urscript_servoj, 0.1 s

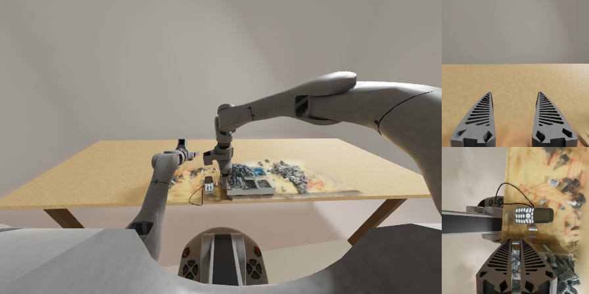R joints 18 -13 -112 -89 48 -59 51, 239 2 59, 1 1 -100, 99 10 1, 22. L joints 68 0 0 -102 0 55 -1, 509 224 93, 89 -1 -45, -1 -100 1, 119. Base. Camera -245 23 554, 88 -2 -48, -2 -100 1
servoj([0.3058, -0.2312, -1.9587, -1.5461, 0.8328, -1.0285, 0.8820]) # right
rq_move(209) # right
servoj([1.1872, -0.0068, -0.0024, -1.7776, 0.0006, 0.9622, -0.0089]) # left
rq_move(2) # left
set_base([0.000, 0.000, 0.0000])

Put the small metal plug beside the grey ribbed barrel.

servoj([0.3089, -0.2321, -1.9560, -1.5485, 0.8369, -1.0335, 0.8833]) # right
rq_move(226) # right
